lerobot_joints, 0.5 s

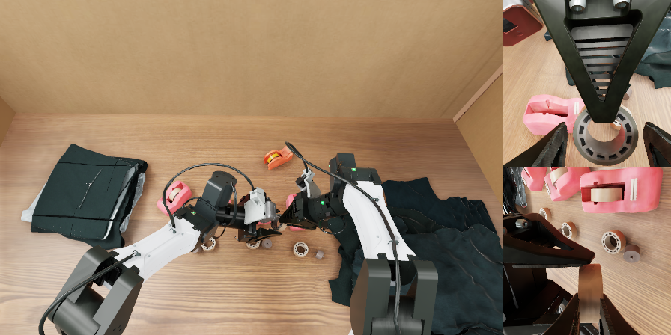R joints -1 108 82 -69 -46 -4, 338 -143 145, -3 71 -70, -2 -70 -71, 15. L joints -34 114 69 6 50 31, 338 -120 133, 1 -91 -41, -100 -2 1, 57. Camera 68 -48 889, 49 -1 -87, 0 -100 2
{"right_j1.pos": -1.5, "right_j2.pos": 108.2, "right_j3.pos": 82.4, "right_j4.pos": -69.0, "right_j5.pos": -45.7, "right_j6.pos": -4.1, "right_grip.pos": 16, "left_j1.pos": -33.7, "left_j2.pos": 113.9, "left_j3.pos": 68.9, "left_j4.pos": 5.7, "left_j5.pos": 49.8, "left_j6.pos": 30.8, "left_grip.pos": 62}

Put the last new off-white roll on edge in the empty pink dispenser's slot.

{"right_j1.pos": -2.1, "right_j2.pos": 105.9, "right_j3.pos": 80.5, "right_j4.pos": -64.4, "right_j5.pos": -41.1, "right_j6.pos": -3.6, "right_grip.pos": 9, "left_j1.pos": -30.2, "left_j2.pos": 104.3, "left_j3.pos": 66.9, "left_j4.pos": -7.0, "left_j5.pos": 46.0, "left_j6.pos": 31.4, "left_grip.pos": 64}
